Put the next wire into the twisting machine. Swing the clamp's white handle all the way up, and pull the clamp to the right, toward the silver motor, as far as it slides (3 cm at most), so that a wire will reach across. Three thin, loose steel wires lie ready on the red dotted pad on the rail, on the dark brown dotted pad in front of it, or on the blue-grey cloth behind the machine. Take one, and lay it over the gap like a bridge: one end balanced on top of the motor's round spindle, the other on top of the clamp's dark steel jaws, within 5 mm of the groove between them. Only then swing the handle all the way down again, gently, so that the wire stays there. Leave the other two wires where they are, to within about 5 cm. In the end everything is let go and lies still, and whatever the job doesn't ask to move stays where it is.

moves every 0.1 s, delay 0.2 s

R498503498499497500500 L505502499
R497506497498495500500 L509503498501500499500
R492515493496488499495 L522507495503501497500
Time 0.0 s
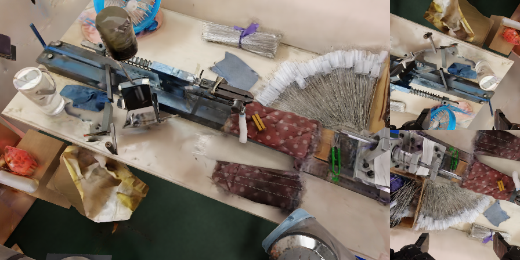C566 R595594321500589546400498503088 L416593328504588547400502505087

R488522489493482499495 L533511492504502496500
R482534484490472497488 L550516488507502493492
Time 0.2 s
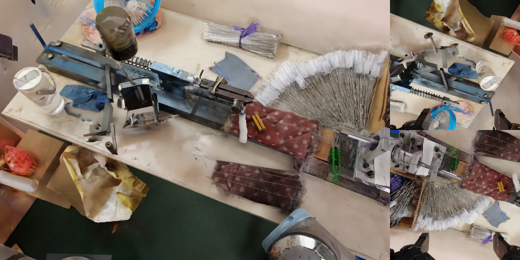C566 R595595321499589545400498501088 L417593327504588547400502505087

R477543479487465496488 L564521485508503491492
R471553473485456494483 L579526481510503489487
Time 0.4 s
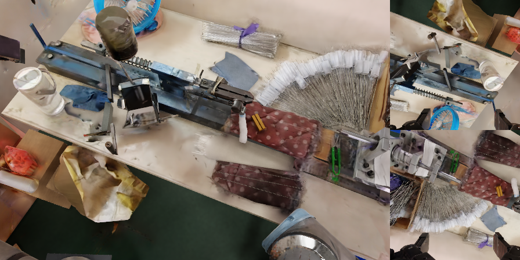C566 R594597320497590543400499494087 L420594326506587549400503505087

R467560469483450493485 L590530478511504488487
R465564467483446490481 L597532476512504487489
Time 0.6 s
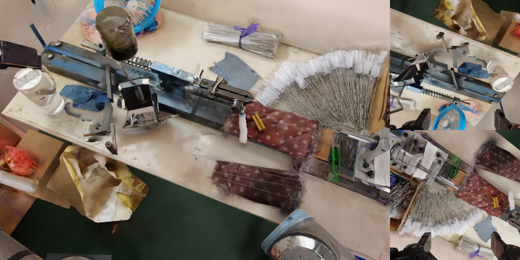C566 R591602317493593537402500481081 L428597325509585551400507507083

R464567465483443488484 L602533475512505486489
R465565466484445487482 L604534475513505486488
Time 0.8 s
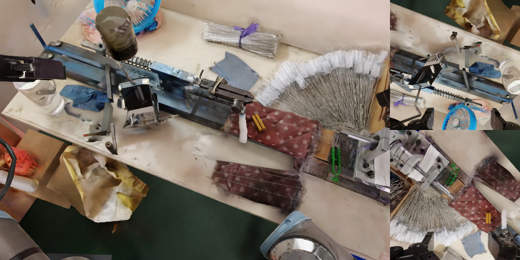C566 R587609314489595529408501461074 L438600322514583555401511508077

R467563468486447487486 L605534474513505485489
R472555472488453487486 L604536475513505486489
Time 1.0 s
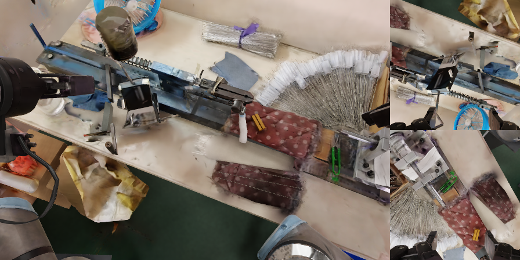C566 R583617310488597519419502441066 L450604319519579559402515511072

R476548476491459489490 L603537476513505486490
R482536481493469491491 L597541480512505486491
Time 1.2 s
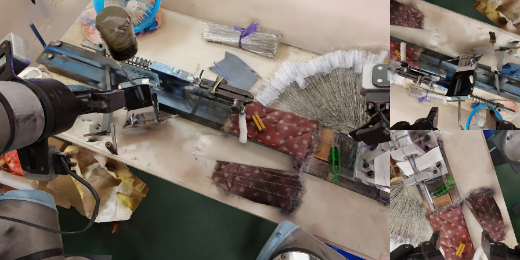C566 R579624306490599511435501424058 L463609316524574562403520514066

R486528486495477493494 L592545484511505487492
R491518491497485495500 L584553491510504488493
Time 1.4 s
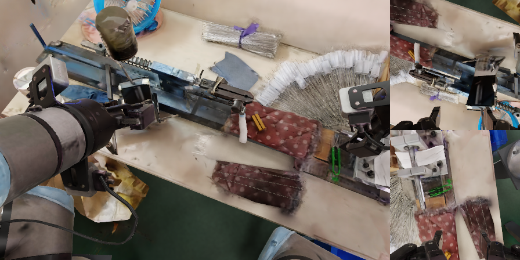C566 R576630303493600505449501414053 L475613314530569566405525517061

R495511495498491497500 L577559497509504490494
R497506497499495498500 L568566504509503491495
